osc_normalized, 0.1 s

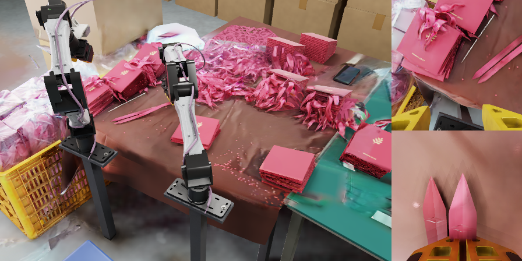R 382 109 21, 2 2 -100, -53 -85 -3, 4. L 131 311 288, 49 17 -86, 34 -94 0, 42. Camera -664 -614 932, 66 39 -64, 50 -86 -1

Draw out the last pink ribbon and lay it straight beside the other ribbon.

[0.000, -0.002, -0.002, 0.000, 0.000, 0.000, 1.00, 0.000, 0.000, 0.000, 0.000, 0.000, 0.000, 0.11]
